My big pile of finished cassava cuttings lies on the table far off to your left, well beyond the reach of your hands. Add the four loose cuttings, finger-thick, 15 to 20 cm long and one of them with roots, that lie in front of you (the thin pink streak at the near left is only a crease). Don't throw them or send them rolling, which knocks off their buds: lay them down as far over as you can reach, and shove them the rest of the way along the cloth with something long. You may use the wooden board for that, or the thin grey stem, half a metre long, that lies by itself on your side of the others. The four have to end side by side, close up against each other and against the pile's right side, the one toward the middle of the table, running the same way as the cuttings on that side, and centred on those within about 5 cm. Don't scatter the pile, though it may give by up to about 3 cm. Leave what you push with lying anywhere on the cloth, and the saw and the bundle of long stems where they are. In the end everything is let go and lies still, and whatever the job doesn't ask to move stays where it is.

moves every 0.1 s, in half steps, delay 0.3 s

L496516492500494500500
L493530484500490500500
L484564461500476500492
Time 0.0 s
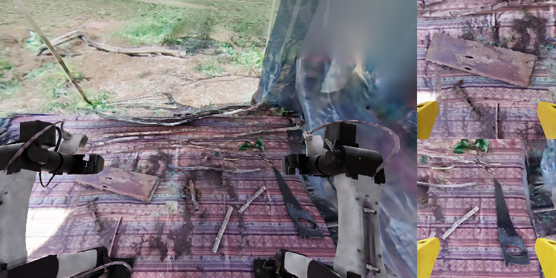C550 R579635335500588548600498503094 L391636336498589546600501503094

L475586444504464500492
L466608426502452500489
L461620422502444500492
L459634415500438500488
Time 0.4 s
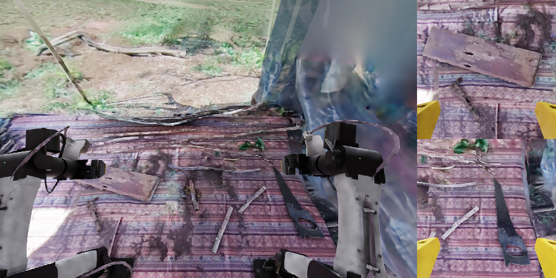C550 R579635335500588548600498503094 L390644333496589546600501508088

L455642413500436500492
L455638415502436500489
L457632419502438500493
L468598438502450500494
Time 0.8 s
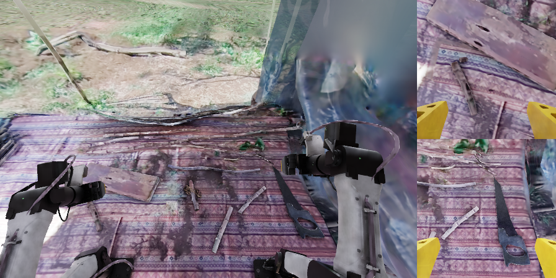C550 R579635335500588548600498503094 L385665320483588544594501533073

L475566456502462500500
L481532479502476500500
L489514489502486500500
L492504496502492500500
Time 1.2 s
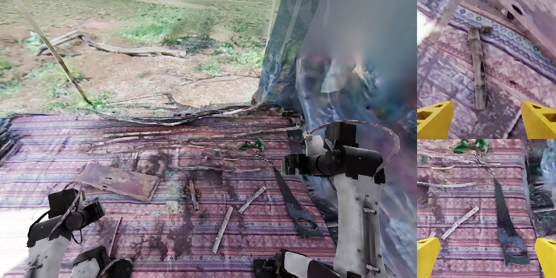C550 R579635335500588548600498503094 L380685308471588539582501557063

L494504498502494502500
L494504498
L496504498
hold
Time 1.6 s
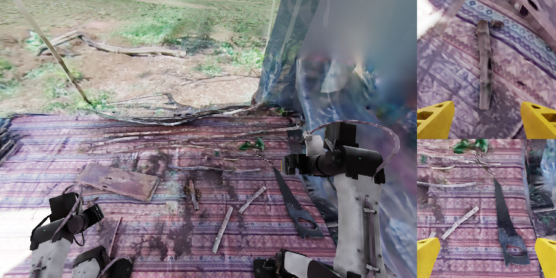C550 R579635335500588548600498503094 L379688306469588537578501562062

hold
hold
hold
hold
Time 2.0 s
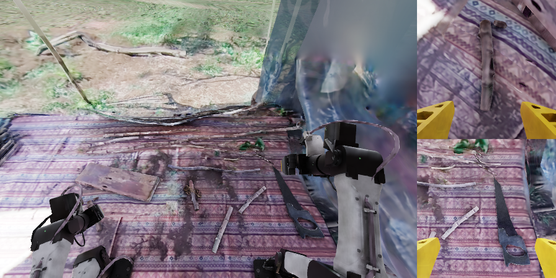C550 R579635335500588548600498503094 L378688306468587537577501564062

hold
L498518502
L496536504
L496572502498500498490
L494598504496500498490
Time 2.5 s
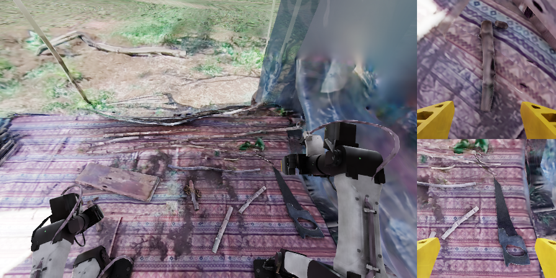C550 R579635335500588548600498503094 L378688306467587537577501564062

L498596496492502496495
L505580488490502495500
L506554492494504496500
L506540496496504498500
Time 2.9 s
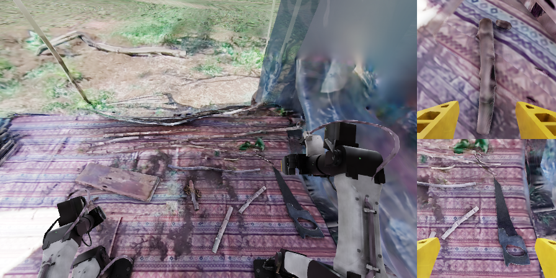C550 R579635335500588548600498503094 L376700308466585539576500565053

L506526496496504496500
L506514496496504496500
L504506498498504498500
L504504500
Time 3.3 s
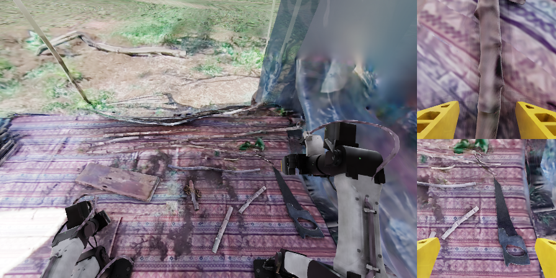C550 R579635335500588548600498503094 L376709307466586538575501566053

L504504500
L504504500
L504504500
L504502500
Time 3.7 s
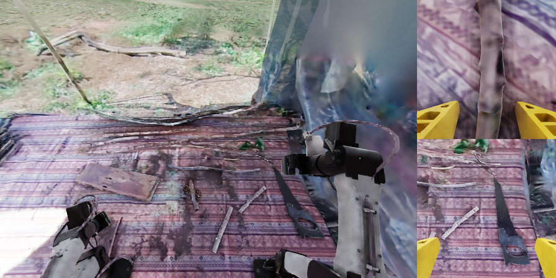C550 R579635335500588548600498503094 L376710307466586537575501566053

L504502500
hold
hold
hold
L502500500498502500460
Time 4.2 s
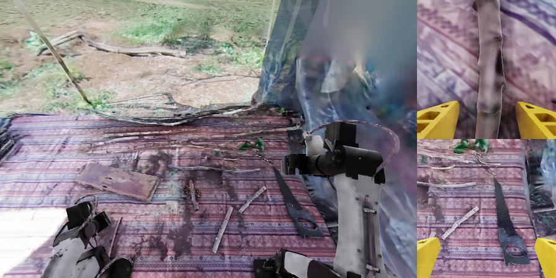C550 R579635335500588548600498503094 L376710307467587537576501565053

L500500500498502500460
L500500500500500500469
L498500500500500500485
L498500500500500500486
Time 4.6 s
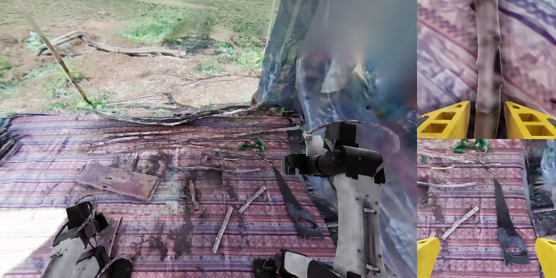C550 R579635335500588548600498503094 L377710307467587537576501565031

L498500500500500500486
hold
L498482500
L498466500
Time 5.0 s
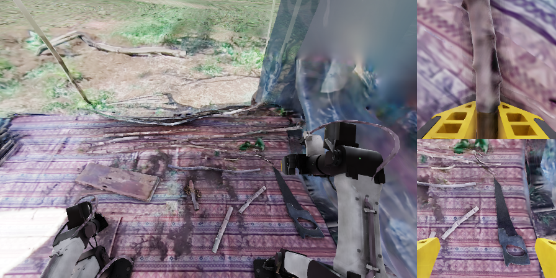C550 R579635335500588548600498503094 L377710307468587538577501564015

L496426504
L489388515506500504490
L461380544511504511490
L440390563513508513490
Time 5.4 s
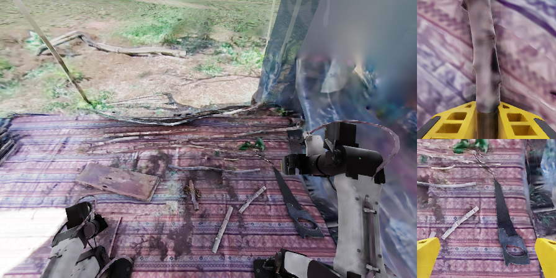C550 R579635335500588548600498503094 L378709305470589534577502564015

L414430573505518514490
L395454590501528518490
L380464603499538520490
L373464607497542522490
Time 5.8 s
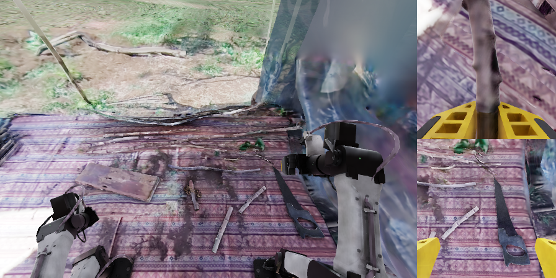C550 R579635335500588548600498503094 L372695309467588534577504564015

L367460610499544524490
L363456614500544526490
L363458614500544526490
L363460614500544526490
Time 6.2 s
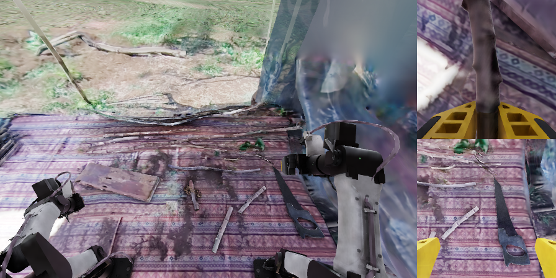C550 R579635335500588548600498503094 L352694323466588534584512553015

L363460614500542526490
L363458614500542526490
L371460607501540524490
L380464599501536522490
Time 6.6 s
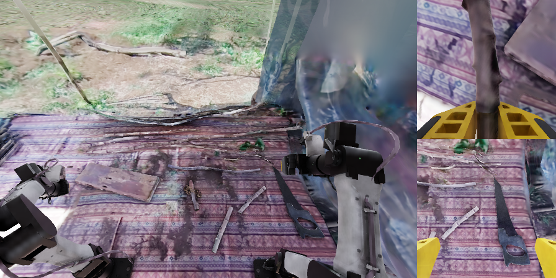C550 R579635335500588548600498503094 L329692341465586538591522535015

L393466590501534520490
L399466584501530520490
L409468575501528518490
L418468569503526518490
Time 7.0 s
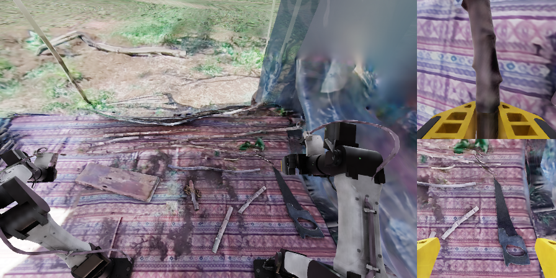C550 R579635335500588548600498503094 L308690357464583542593531517015

L435470556503520514490
L447474545505516512490
L468476530506512508490
L483478519506508506490
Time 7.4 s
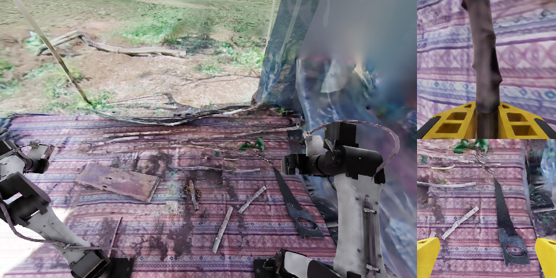C550 R579635335500588548600498503094 L293688368464582545592538504015

L491480512506504502490
L493480512506502502490
L493482510506502502490
L493484510506502502490
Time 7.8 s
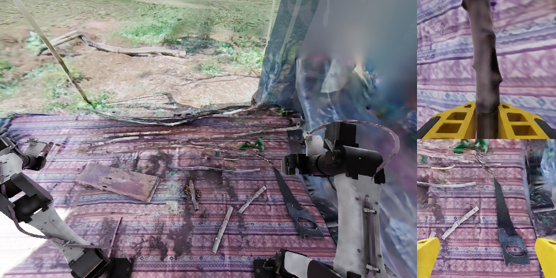C550 R579635335500588548600498503094 L289688371464581546591541499015

L496488508
L496492506
L496496502
hold
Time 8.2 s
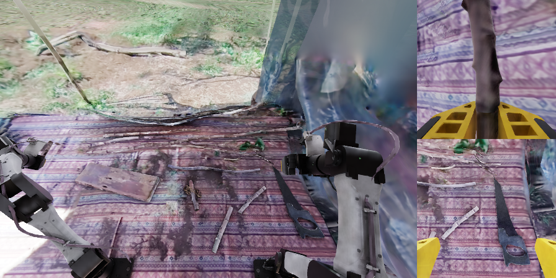C550 R579635335500588548600498503094 L288686372464580547591542499015

hold
hold
hold
hold
